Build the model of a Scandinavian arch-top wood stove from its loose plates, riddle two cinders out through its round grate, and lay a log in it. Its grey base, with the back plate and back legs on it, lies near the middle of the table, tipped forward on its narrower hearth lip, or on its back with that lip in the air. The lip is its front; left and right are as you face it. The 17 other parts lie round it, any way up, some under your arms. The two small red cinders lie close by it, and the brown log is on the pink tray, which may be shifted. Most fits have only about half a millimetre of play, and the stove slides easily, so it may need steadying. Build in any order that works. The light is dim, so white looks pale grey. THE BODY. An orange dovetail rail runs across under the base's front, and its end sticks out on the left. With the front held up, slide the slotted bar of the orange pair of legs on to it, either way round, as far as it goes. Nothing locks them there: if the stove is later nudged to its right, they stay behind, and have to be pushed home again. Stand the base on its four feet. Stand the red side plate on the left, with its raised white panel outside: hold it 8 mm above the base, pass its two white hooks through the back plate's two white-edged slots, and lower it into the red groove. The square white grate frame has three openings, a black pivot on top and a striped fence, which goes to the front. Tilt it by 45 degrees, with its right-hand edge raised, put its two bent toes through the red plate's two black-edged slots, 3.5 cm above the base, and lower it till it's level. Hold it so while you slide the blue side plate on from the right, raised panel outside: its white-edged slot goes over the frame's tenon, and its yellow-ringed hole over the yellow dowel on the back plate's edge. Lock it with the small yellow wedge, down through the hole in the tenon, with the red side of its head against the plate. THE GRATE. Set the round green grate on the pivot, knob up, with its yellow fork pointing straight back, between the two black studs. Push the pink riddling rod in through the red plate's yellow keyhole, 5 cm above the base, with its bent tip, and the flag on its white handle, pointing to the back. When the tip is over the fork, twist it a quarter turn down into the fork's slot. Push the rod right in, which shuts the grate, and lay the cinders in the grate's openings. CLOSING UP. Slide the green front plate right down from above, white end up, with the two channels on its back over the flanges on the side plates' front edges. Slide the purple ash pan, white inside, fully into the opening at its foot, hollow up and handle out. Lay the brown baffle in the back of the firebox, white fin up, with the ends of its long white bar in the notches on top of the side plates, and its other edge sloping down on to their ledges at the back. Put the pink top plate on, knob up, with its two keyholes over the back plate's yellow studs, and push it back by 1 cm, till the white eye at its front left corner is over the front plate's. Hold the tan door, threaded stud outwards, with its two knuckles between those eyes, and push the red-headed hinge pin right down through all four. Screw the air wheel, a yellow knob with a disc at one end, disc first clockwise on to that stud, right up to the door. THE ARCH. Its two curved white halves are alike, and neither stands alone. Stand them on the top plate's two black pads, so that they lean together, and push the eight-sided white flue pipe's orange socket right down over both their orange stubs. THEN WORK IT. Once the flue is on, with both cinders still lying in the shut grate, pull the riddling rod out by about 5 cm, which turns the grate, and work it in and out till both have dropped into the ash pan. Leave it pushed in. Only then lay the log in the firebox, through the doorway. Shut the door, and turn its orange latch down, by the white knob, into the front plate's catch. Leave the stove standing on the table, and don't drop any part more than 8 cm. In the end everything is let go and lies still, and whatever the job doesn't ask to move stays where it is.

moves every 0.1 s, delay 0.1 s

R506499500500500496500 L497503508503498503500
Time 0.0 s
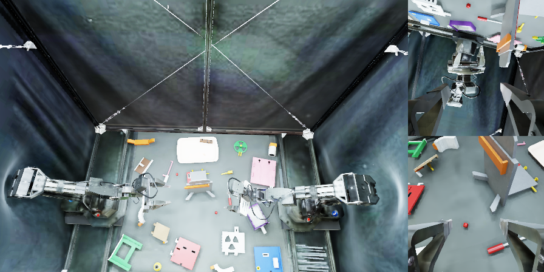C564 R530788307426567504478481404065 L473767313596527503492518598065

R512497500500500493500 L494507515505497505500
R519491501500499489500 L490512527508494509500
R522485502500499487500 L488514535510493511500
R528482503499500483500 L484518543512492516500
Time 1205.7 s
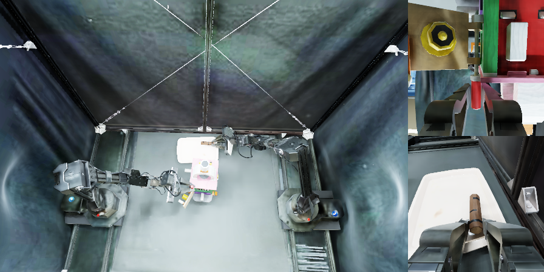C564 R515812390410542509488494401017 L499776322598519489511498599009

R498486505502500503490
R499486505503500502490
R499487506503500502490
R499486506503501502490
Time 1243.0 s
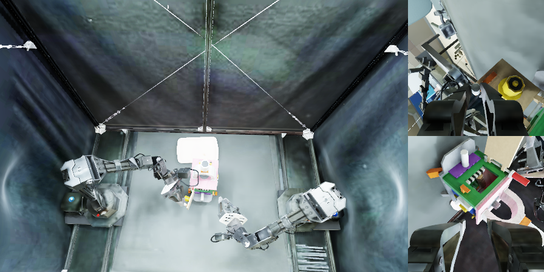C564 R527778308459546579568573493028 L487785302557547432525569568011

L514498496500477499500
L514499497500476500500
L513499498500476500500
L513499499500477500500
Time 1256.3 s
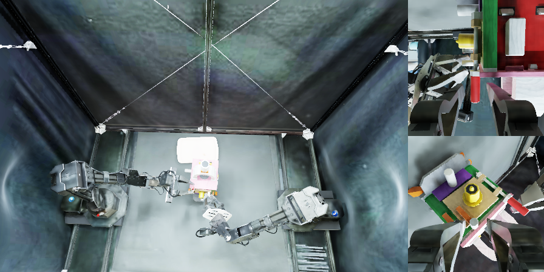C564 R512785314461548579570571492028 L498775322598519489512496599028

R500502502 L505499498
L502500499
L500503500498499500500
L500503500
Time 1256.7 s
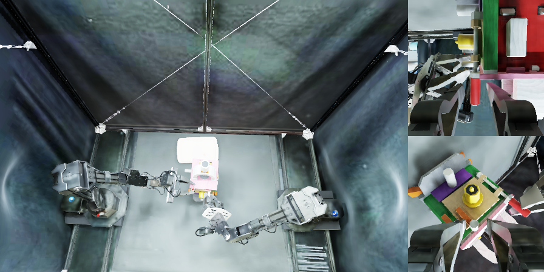C564 R511785314461548579571570492028 L499776322598519489512496599028

hold
L500502499
hold
L500502500
L500502499
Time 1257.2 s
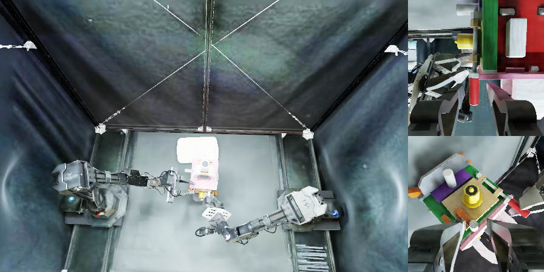C564 R511785314461548579571570493028 L499776322598518490511497599028

L500502499
L500502498
L499502499
L499502499
L500501498
L500501498
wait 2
R500500500499500500484 L500501499500500500472
R500500500500500500484 L500501498500500500472
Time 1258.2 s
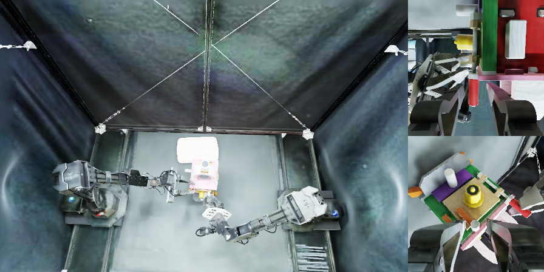C564 R512786314461548579571570492021 L499776322598518490510498599015

R500500499500500500491 L500501498500500501485
L499501500499499501490
L499501499499500501490
L499501499500500500490
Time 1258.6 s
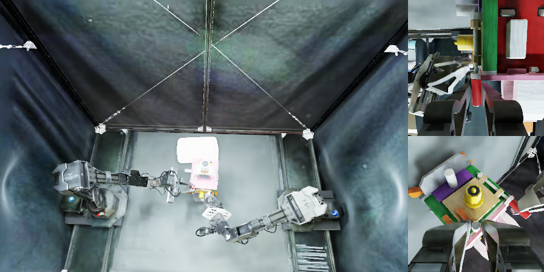C564 R512786314461548579571570492013 L499776322598518490510497599010

hold
hold
hold
hold
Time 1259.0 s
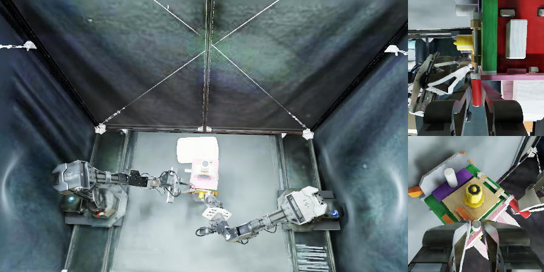C564 R512786314461548579571570492013 L499776322598518491510497599010

R501502501
R503504502
R504502503
R504500503
R508501501
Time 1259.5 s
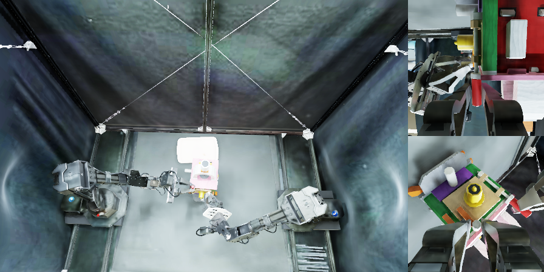C564 R512786315461547579571570493013 L499776322598518491510497599010

R511502499
R512503497
R512502497
R512504497
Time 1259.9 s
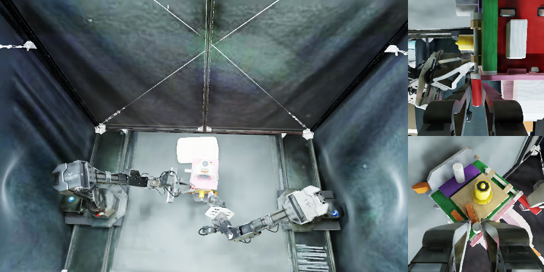C564 R516788315462548579571570492013 L499776322598518491510497599010

R511505497
R507503497
R506504497
R505505497
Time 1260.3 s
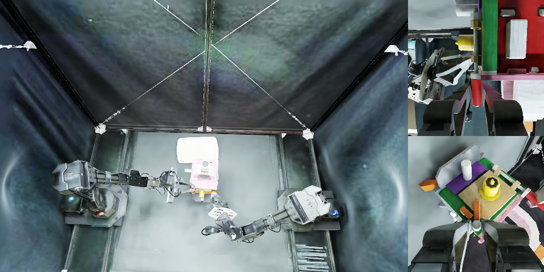C564 R519789316462547580571570492012 L499776322598518491510497599010

R505507496
R504506496
R503505496
R501503497
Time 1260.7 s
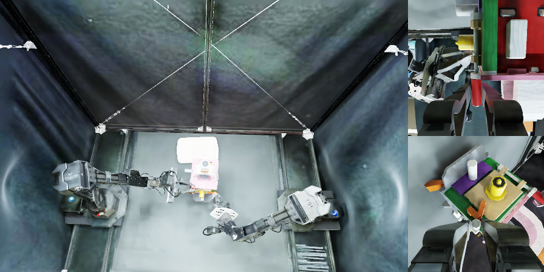C564 R520790315462548579570570491012 L499776322598518491510497599010

R499501498
R498499498
R497499498
R497499498
R498499498
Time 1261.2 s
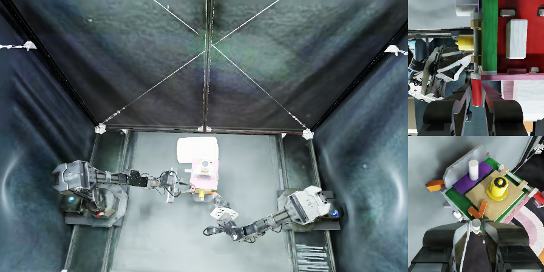C564 R520791315462548579571570492012 L499776322598518491510497599010

R498499498
R497499498
R498499498
R497499498
R497499498
R498499498
R498499498
R498499498
R498499498
R498499498
R498499498
R498499498
R498499499
R498500496
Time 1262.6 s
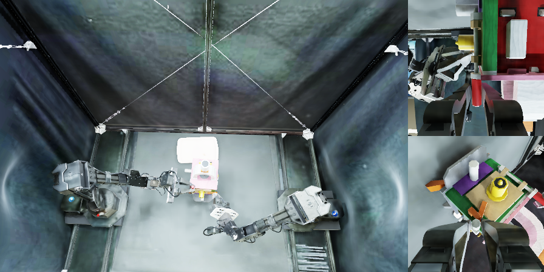C564 R520791315462548579571570492012 L499776322598518491510497599010

R499500491
R502504492
R505508494
R505510497
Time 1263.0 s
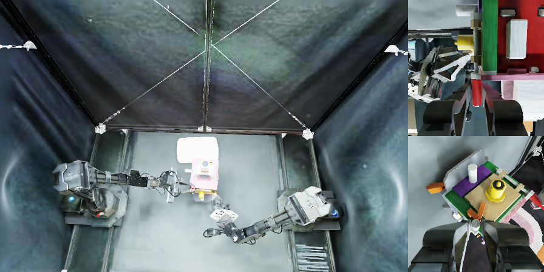C564 R520791313461548579570571492012 L499776322598518491510497599010

R505512499501500498500
R505511499
R505511499
R505512500
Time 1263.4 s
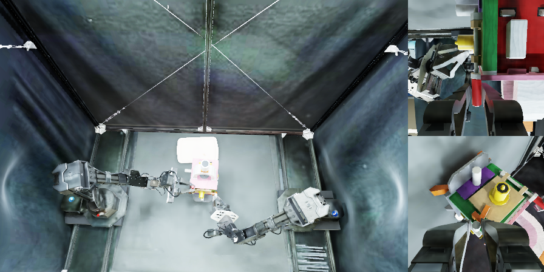C564 R520793313461548579571570492012 L499776322598518491510497599010

R504510500
R504508500
R503506499
R502504500
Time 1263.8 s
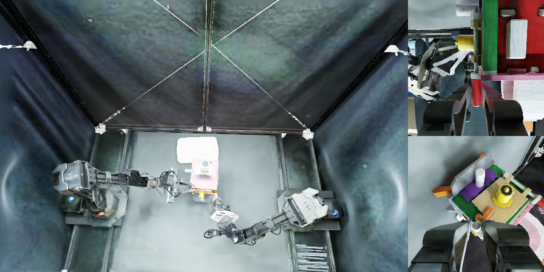C564 R520794313461548579570571492012 L499776322598518491510497599010

R500502501500500500500
R500503500
R501503501
R501503501
R501503501
R502503501
R501503501
R502503501
R502503501
R502503501
R502503501
R501503501
R501503501
R501502501
R501502501
hold
R501502501
R502501501
R503504503 L501500499
R505505504 L501502496500501500490
